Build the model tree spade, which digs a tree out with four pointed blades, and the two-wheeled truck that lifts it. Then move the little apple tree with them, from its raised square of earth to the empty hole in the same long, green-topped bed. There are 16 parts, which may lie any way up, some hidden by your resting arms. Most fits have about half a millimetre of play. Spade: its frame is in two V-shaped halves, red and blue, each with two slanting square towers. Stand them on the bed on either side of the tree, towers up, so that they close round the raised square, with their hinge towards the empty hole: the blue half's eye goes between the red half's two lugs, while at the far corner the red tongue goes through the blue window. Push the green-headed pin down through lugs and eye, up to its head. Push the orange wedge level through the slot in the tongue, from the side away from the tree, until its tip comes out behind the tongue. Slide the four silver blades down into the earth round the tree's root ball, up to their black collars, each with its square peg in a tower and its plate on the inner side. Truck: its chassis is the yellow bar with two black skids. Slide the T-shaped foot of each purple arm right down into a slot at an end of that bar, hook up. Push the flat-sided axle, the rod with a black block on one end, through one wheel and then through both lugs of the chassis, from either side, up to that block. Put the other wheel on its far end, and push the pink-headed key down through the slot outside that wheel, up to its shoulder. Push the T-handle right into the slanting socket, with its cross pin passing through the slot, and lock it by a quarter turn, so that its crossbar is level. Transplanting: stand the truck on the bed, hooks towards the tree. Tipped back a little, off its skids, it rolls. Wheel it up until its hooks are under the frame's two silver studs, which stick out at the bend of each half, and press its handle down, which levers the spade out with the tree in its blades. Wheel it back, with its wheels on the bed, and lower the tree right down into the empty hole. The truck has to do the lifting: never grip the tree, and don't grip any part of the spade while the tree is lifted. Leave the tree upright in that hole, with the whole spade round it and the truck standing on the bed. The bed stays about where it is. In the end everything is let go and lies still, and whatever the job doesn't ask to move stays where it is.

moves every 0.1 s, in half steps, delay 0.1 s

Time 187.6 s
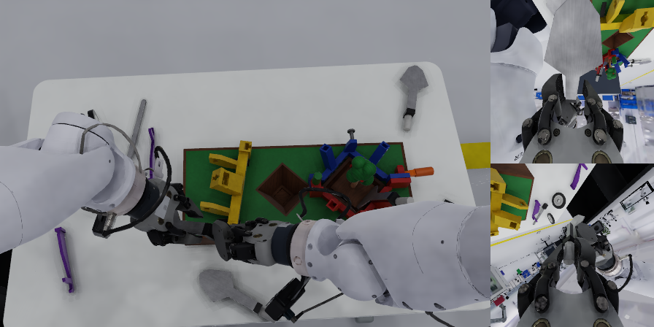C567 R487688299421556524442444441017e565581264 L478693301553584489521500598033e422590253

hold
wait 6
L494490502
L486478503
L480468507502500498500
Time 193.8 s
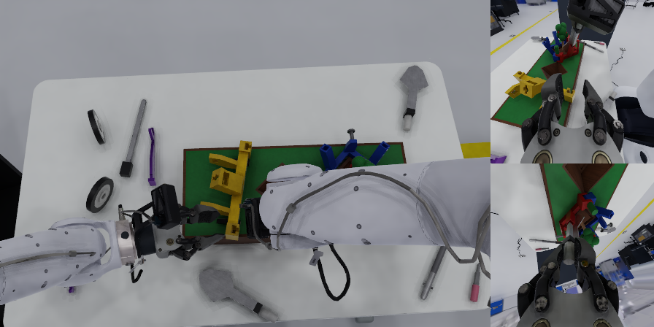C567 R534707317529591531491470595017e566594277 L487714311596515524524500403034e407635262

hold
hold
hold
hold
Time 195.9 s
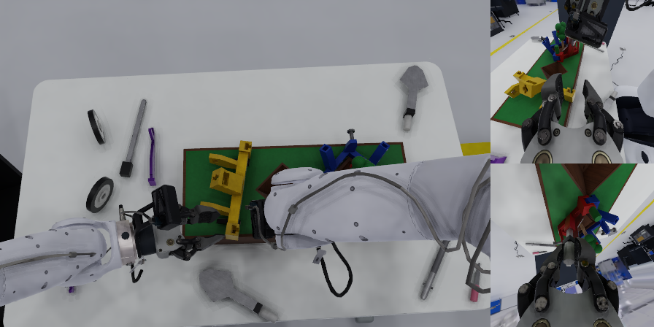C567 R537715320529590532489470595017e565599280 L487714311596515523524500403034e407636261

R502512504
R504514506
R504512504
R502510504
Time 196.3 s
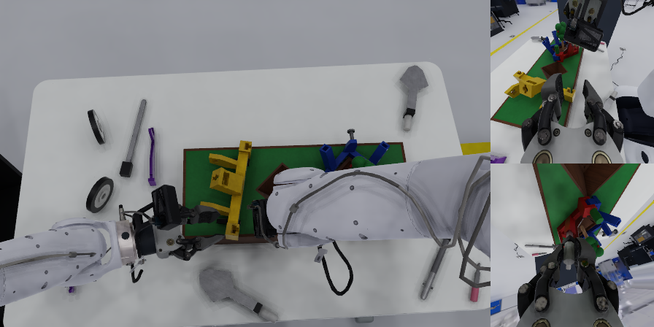C567 R538718320529590532490470595017e565601281 L487714311596515523524500403034e407636261

R502512504
R502512504
R502512504
R504512506
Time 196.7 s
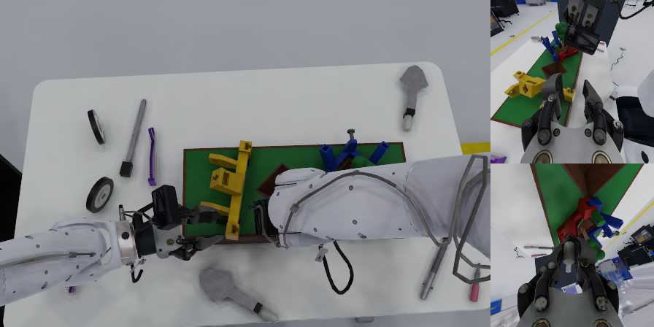C567 R538720321529590532490470595017e565603282 L487714311596515523524500403034e407636261

R502512504
R502510504
R502508504
R502508504
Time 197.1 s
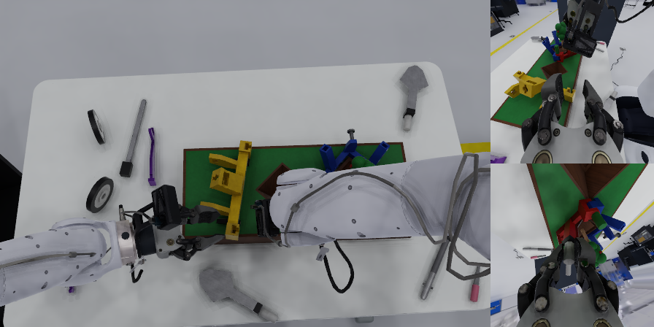C567 R539722322529590532490470595017e565604283 L487714311596515523524500403034e407636261

R500500500
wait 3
R500500500500500500514
R500500500500500500514
R500500500500500500512
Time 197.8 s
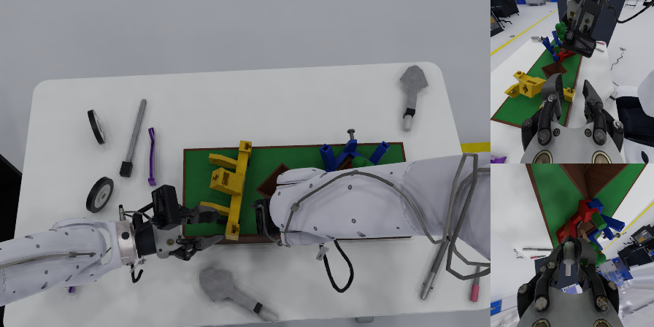C567 R539722322529590532490470595023e565604283 L487714311596515523524500403034e407636261

hold
hold
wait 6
R496488496500500500507 L503490522500500506500
R492476492500500500507 L504480544497500512500
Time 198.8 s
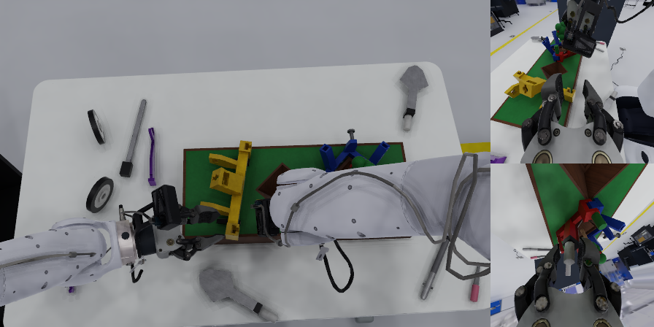C567 R539722322529590532490470595031e565604282 L487715311596517523524500403034e407635262

R488468489500500500505 L507466564499502514500
R488464489 L507464568499502514500
R488462489 L507464570499500516500
R492476494 L506476542500500510500e508486504
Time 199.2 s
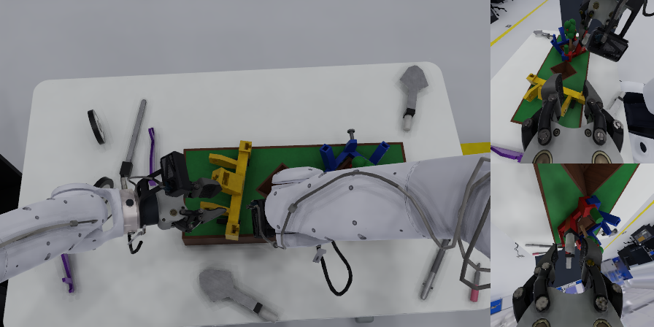C567 R537716320530590532490470595037e565600280 L488710323594527522523499403034e410630264

R496476498502502502500 L506474542502500510500e508488504
R500468498502506504500 L503474556497500514500
R500458500504506504500 L509462570499500514500
R500472500 L506474546502500508500
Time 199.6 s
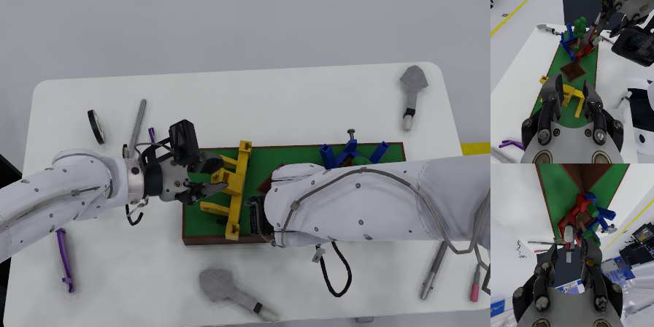C567 R536710319529590532492469595037e567596279 L489705333591536522523499403034e414626266

R513470515506514508500 L504478544500500510500
R529458527509524516500 L503476556497500514500
R536458538513528521500 L506476542502500508500
R540468538513530519500 L503490514
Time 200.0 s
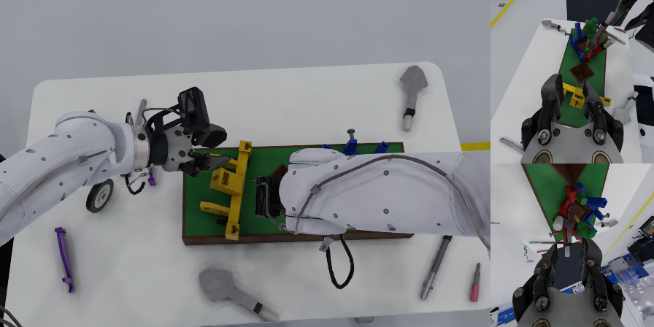C567 R539703323525591534506464593037e574592277 L490700343588543521523500403034e419623270

R542478536511530519500
R540484538513530519500
R540490536513532519500
R540494536511530521500
